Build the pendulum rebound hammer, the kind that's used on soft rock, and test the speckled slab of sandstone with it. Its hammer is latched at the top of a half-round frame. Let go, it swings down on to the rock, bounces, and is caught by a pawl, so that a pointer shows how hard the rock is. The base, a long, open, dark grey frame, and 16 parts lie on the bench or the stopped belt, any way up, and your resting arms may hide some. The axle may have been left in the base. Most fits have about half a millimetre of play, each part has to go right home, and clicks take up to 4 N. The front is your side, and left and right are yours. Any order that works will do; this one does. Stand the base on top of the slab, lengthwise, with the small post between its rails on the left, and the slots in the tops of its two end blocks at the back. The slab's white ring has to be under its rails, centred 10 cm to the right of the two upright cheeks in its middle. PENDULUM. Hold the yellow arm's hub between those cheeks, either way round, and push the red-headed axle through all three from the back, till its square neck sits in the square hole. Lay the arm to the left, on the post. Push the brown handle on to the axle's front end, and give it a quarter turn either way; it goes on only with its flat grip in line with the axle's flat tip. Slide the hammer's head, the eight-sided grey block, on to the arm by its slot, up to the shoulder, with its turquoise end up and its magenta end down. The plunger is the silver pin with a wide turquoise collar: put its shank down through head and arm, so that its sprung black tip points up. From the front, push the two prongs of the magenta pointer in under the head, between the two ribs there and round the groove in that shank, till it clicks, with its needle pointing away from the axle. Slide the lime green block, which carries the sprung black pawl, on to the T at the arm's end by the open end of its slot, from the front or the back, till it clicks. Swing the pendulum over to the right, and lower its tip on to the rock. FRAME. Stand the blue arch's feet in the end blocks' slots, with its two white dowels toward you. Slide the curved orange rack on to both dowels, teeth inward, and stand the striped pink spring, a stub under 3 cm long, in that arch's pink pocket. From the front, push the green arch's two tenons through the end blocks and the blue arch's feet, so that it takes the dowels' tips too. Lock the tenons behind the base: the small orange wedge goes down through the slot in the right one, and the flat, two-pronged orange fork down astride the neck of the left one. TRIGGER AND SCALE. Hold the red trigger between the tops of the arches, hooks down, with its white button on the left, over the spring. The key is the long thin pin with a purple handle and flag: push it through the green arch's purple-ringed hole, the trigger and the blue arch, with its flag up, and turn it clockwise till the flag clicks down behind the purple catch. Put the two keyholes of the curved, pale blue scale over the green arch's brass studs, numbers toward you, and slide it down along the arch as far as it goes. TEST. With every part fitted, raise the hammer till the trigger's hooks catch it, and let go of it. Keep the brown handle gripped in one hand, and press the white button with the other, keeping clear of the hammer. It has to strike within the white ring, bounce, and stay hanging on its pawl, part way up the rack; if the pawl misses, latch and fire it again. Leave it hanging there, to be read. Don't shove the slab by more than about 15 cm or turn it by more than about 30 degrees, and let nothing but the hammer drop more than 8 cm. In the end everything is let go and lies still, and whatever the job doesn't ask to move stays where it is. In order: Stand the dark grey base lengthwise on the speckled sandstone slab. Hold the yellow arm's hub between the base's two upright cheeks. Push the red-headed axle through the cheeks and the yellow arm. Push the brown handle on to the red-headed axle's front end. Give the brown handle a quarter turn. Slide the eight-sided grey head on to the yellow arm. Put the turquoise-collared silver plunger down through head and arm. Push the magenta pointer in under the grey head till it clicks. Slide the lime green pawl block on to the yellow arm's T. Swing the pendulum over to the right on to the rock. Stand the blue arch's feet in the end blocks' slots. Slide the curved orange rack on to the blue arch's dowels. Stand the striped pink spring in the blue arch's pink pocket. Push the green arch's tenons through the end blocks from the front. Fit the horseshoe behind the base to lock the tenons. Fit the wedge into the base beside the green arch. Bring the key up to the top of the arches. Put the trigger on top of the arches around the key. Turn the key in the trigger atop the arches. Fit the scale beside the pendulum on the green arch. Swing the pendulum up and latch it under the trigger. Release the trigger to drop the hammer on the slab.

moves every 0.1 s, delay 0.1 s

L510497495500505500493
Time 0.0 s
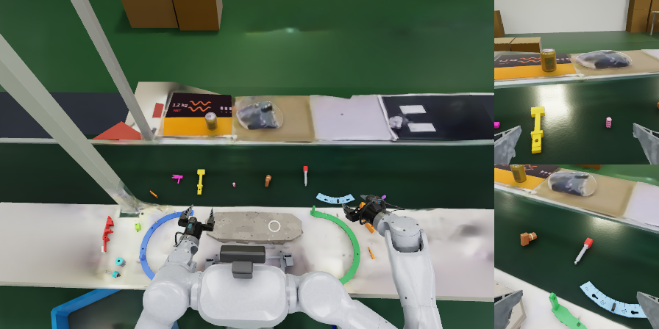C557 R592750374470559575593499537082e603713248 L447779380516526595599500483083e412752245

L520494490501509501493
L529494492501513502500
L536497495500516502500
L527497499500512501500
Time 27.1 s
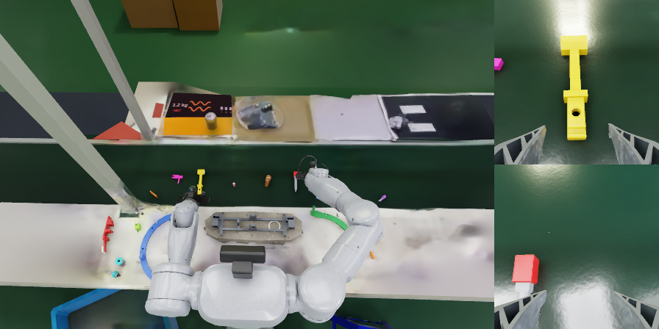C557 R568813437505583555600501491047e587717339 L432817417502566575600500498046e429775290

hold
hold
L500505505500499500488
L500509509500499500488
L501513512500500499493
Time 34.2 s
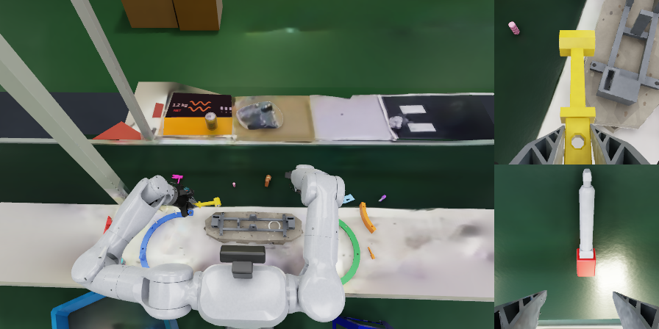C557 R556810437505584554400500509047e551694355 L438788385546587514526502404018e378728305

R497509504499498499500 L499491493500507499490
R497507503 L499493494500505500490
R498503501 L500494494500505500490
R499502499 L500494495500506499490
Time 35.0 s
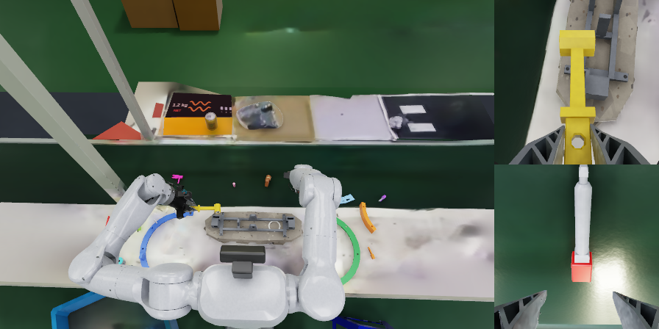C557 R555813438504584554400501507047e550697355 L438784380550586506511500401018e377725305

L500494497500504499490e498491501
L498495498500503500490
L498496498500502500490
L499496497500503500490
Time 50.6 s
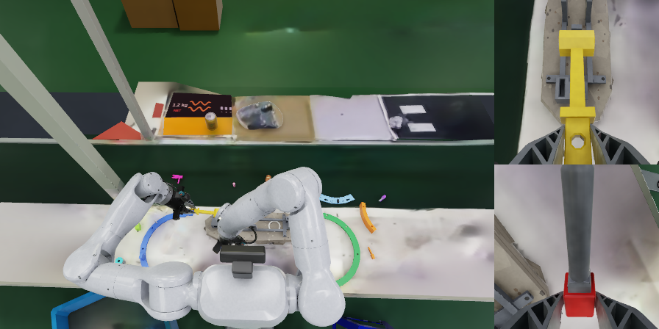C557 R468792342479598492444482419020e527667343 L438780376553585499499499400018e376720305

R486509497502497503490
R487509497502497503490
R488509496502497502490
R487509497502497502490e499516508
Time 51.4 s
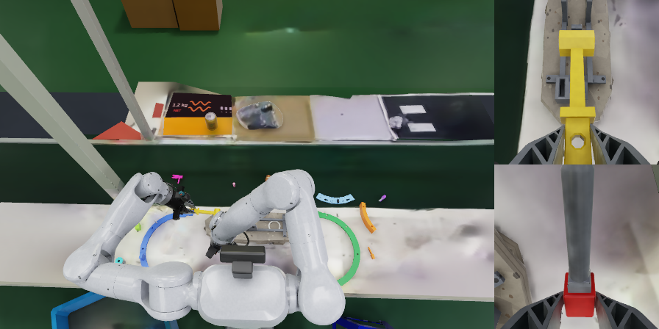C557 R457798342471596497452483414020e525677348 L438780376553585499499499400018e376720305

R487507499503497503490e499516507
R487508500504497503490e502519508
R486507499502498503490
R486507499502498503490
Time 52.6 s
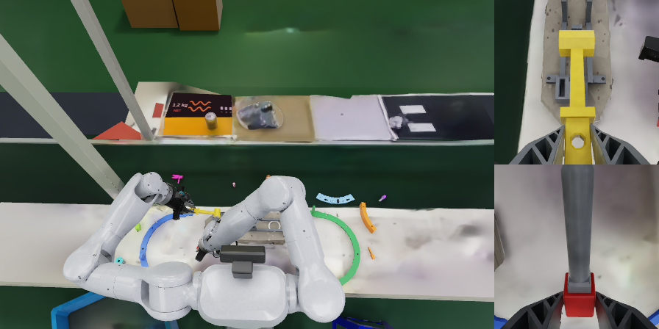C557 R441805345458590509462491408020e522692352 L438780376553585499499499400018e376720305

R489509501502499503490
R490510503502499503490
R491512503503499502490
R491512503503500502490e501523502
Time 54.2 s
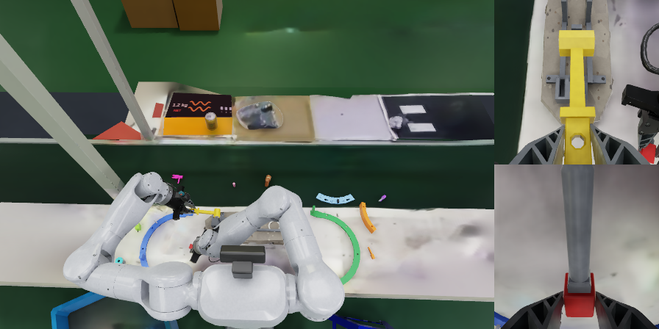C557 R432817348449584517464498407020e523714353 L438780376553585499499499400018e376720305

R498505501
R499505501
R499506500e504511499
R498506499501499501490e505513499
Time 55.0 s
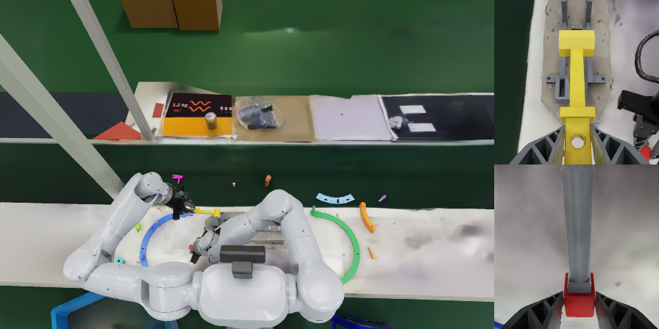C557 R431821350448583519464498407020e525721352 L438780376553585499499499400018e376720305

R499503499e503509499
Re504508499
hold
hold
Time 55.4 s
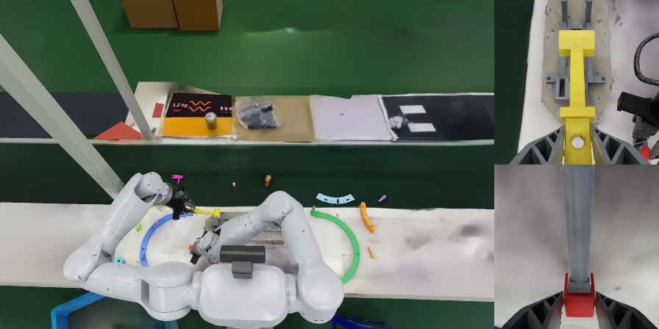C557 R430821349448583518464498407020e525723352 L438780376553585499499499400018e376720305

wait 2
R500501500
R500503499
R500505499
R500506498
R500504498500500500515e503508498
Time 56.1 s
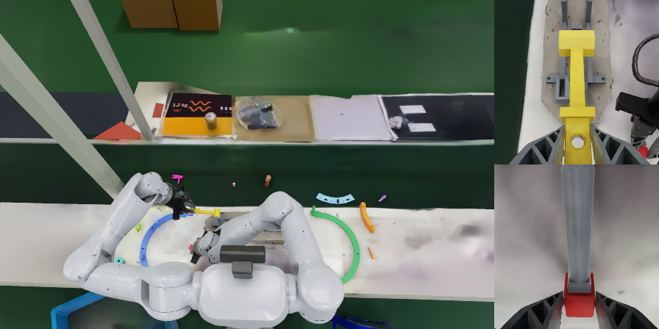C557 R431823350448583519464499407020e525724352 L438780376553585499499499400018e376720305

R500502498500500500515e504507499
R500500499500500501513
hold
hold
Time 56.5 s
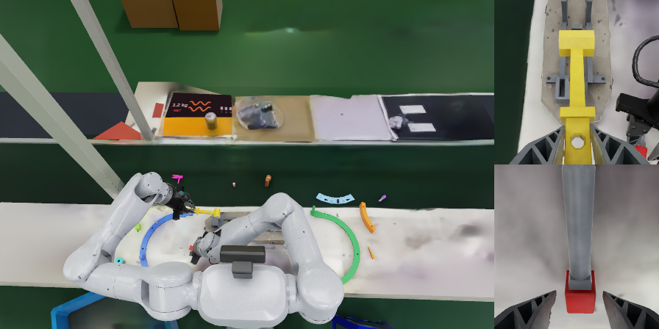C557 R430823349447583519464499407033e526725352 L438780376553585499499499400018e376720305

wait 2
R503496498
R506491497
R508487499
R506489500
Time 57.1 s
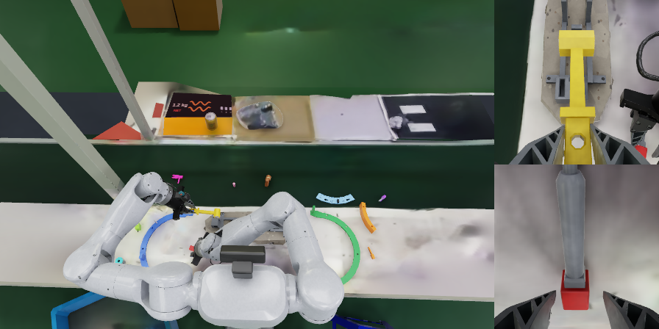C557 R432821348447583519465499406033e528724352 L438780376553585499499499400018e376720305

R506489500
R506488499
R507486499
R506490500
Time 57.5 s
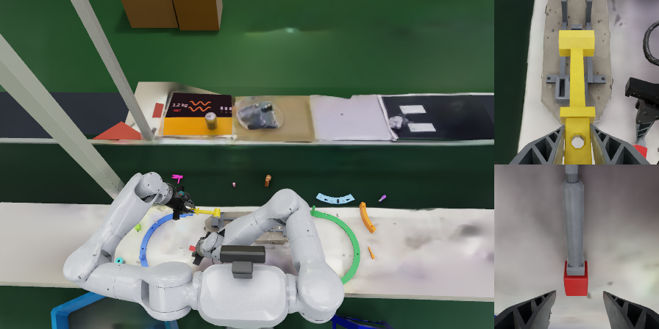C557 R435816347447583519464498407033e530721354 L438780376553585499499499400018e376720305

R505489502500500496512
R504487503499501493512
R500485503499500494508
R498485501498499491500
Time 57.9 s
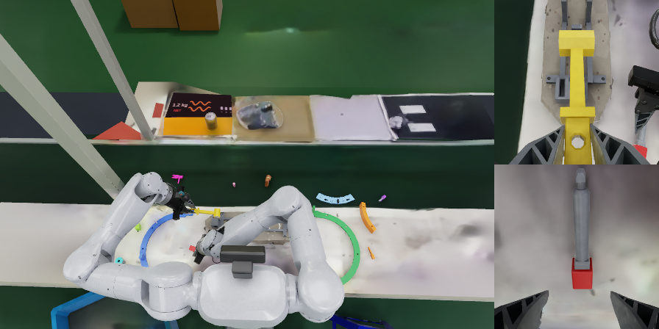C557 R437812347454587517463499407045e530717354 L438780376553585499499499400018e376720305

R496485502497498488500
R492485504498498490500
R493492503499499494500
R494499502e495507498
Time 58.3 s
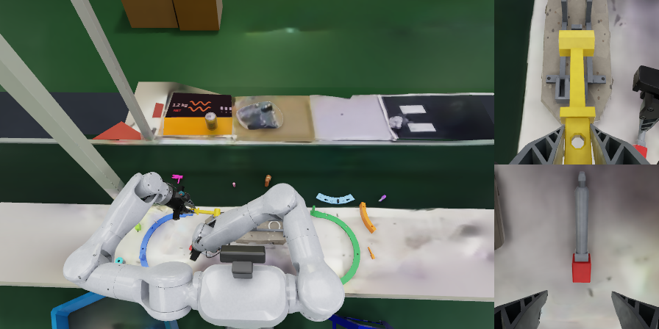C557 R436808347467593513465500406045e526713354 L438780376553585499499499400018e376720305

R496503501499499498500e498511498
R496504499
R496504501499500498500
R496504499499499498500
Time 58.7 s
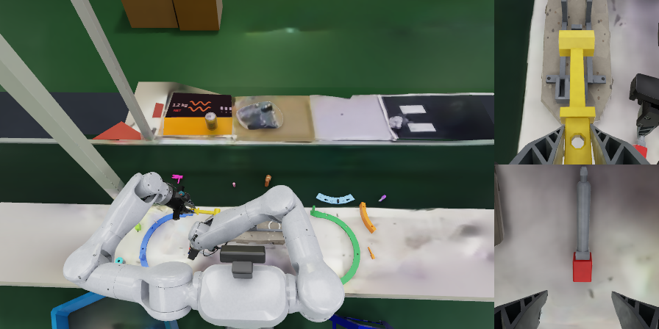C557 R435810348469594511466500406045e524715353 L438780376553585499499499400018e376720305

R496502499
R498501499
Re501506499
Re501506499
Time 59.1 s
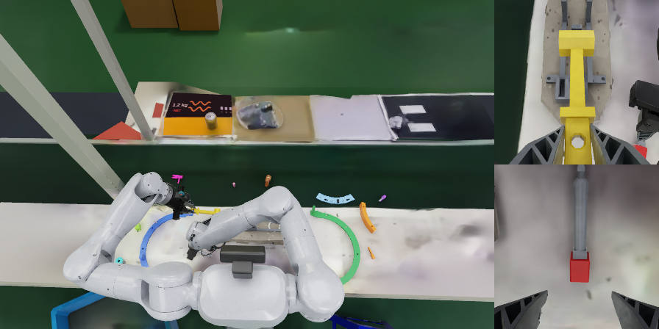C557 R435810347470595511467500406045e523716353 L438780376553585499499499400018e376720305

hold
hold
hold
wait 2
R498505502500500499490
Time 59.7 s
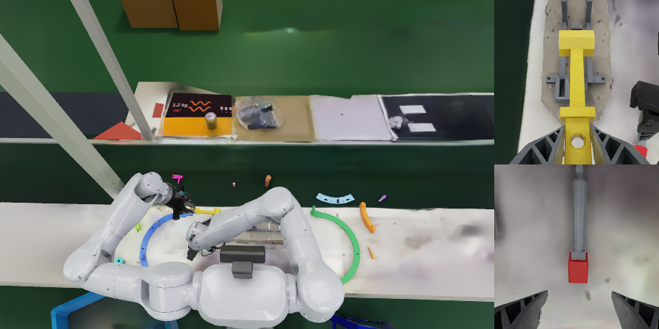C557 R435810347470595510466500406045e522717353 L438780376553585499499499400018e376720305

R495509502500500498490
R495510500500500499494
R496510498
R497510499500500499500
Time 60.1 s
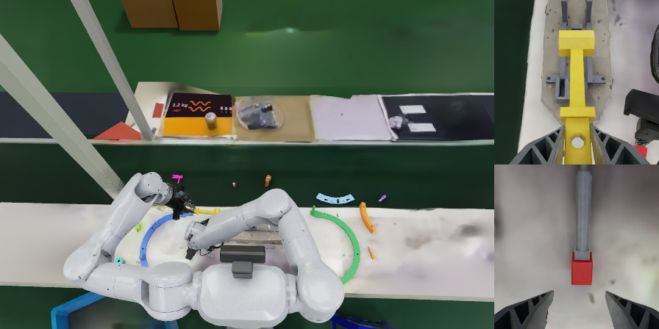C557 R433814349471595511466500406037e520719352 L438780376553585499499499400018e376720305

R496510499e495513495
R496509498499500498500e496514495
R497508497
R496506498
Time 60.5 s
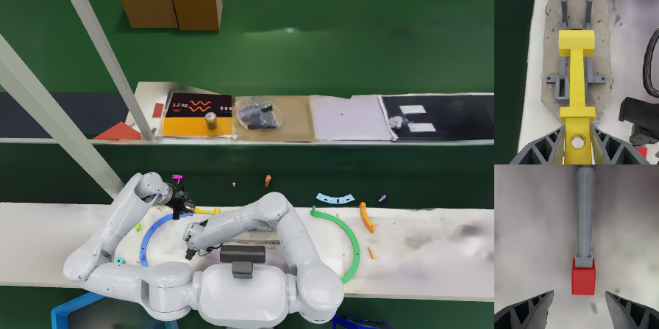C557 R432817349473596511465501406037e519723350 L438780376553585499499499400018e376720305

R497506498
R498506498
R498506498
R498505499
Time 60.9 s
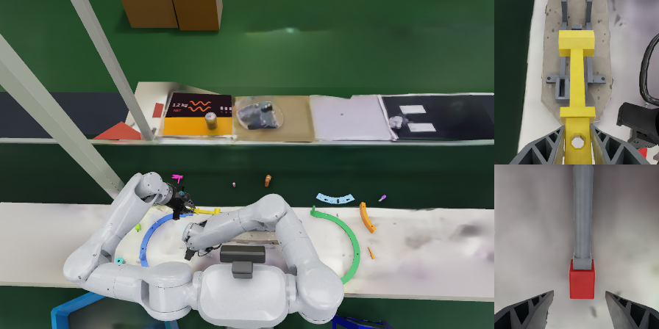C557 R431819349473596511465501406037e518724349 L438780376553585499499499400018e376720305

R498506499
R498506499e500510497
R498506498e500510497
R499505497
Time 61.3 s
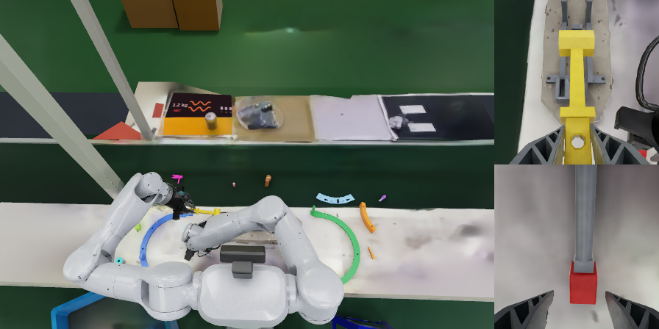C557 R430821349473596511466501406037e517726349 L438780376553585499499499400018e376720305

R499504499
R499505499
R499506499
R498506499
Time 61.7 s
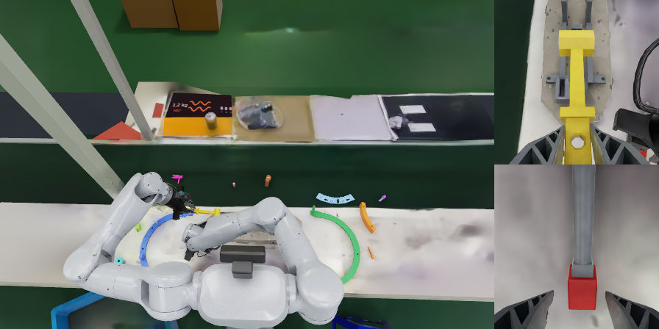C557 R430823350473596511465501406037e517728348 L438780376553585499499499400018e376720305

R498503499
R499501498500499500463
R500501498500499500463e501505499
R500501498500500500477e501505499
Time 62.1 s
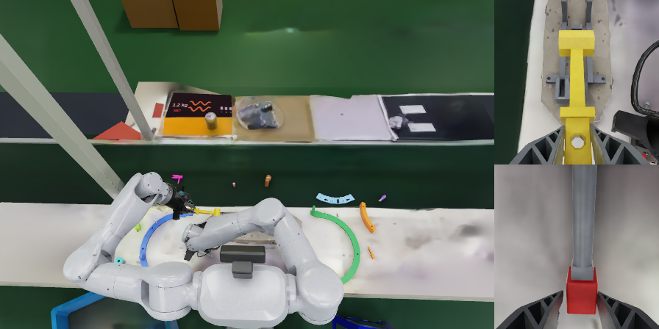C557 R430823350473596511466501406020e517728348 L438780376553585499499499400018e376720305

R500501498500501500481
R500501498500500500481
R500501498500499500481
hold
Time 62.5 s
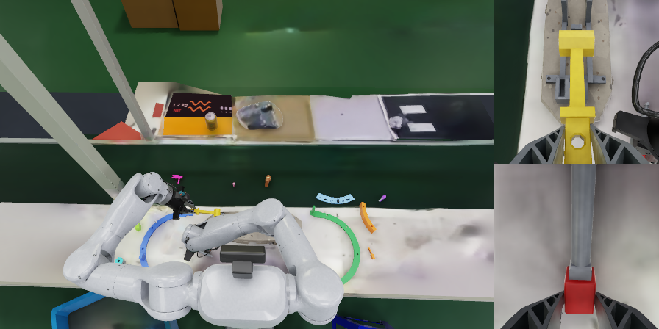C557 R430823350473596511466501406020e517729348 L438780376553585499499499400018e376720305

hold
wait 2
R501499499 L502498506
R501497499 L504495511
R500495500 L506493513
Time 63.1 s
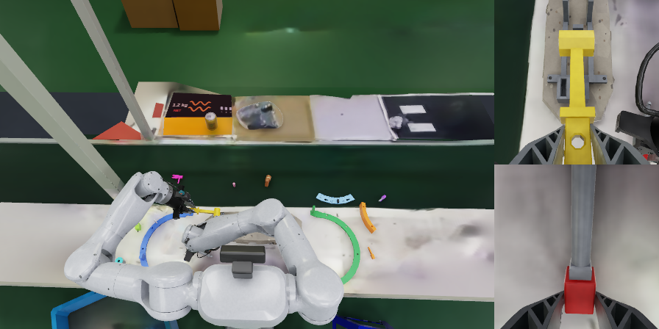C557 R430823349473596510466501406020e517729348 L439779377553585499499499400018e377722307

R499494503 L506494513
R499494503 L505495512
R499493500499501500490 L507498512
R498492498498501501490 L508500512e505499514
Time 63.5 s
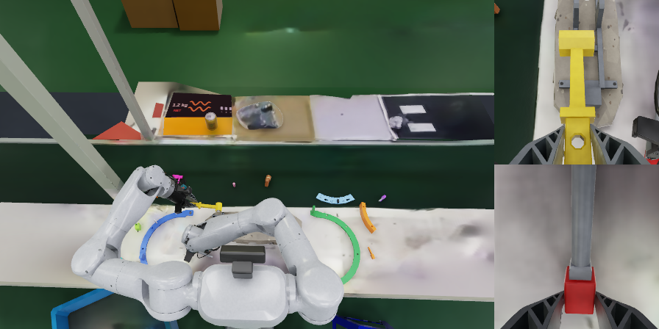C557 R430822348474596509466500406020e517728348 L441777382553585499499500400018e379724312

R496492497 L509501512e505497514
R497492497499500502490 L508501513
R496492496498500502490 L509501513
R497492497 L509501513
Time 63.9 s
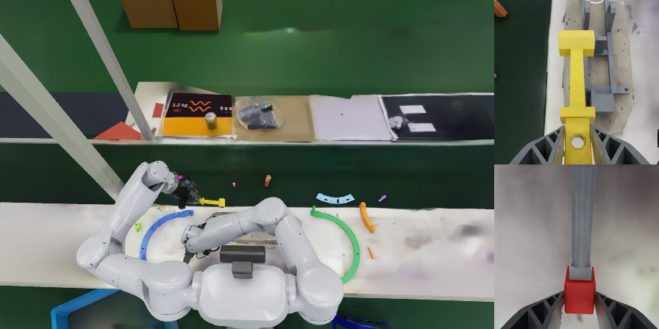C557 R429820346472596507466497406020e518728348 L444778387553585499499500400018e381724317

R497492496498500502490 L509501513
R497492497 L509501511e506497513
R497493495498501502490 L511503506e504494510
R495493491497501503490 L512504504
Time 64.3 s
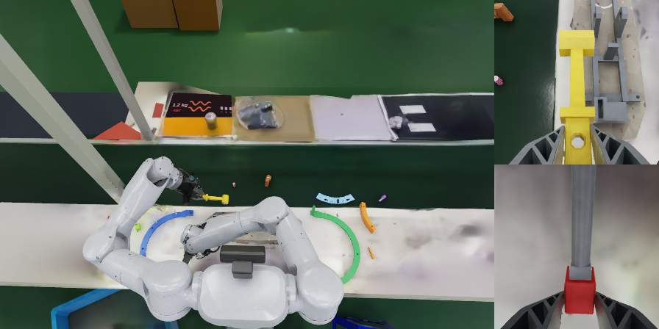C557 R429818343471596504466494406020e519728349 L447779391553585499499500400018e384725321

R495493489496500504490 L514504502
R495494488495500504490 L515503501
R495494489496501503490 L516504501
R495494489496501503490 L516504501
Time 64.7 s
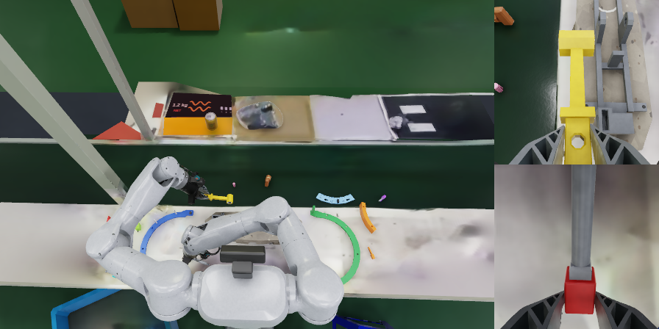C557 R427816338467594498466487407020e520728349 L453780392553585499499499400018e385725324

R495493488496500503490 L516504501e504497508
R495494489496500503490 L515504501e504496508
R495492491496501504490 L513503500
R495490492495501503490 L515503498
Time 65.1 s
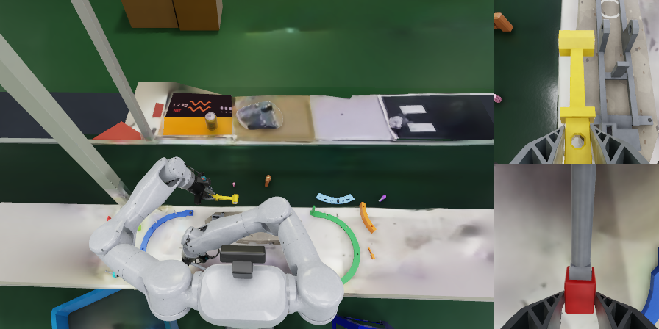C557 R426814332463593493467480408020e521729349 L458782392553585499499499400018e387726326

R496489493495501503490 L516504497
R495488493496501503490 L515505496
R496489493496502503490 L515505496
R495488493496502503490 L515505497
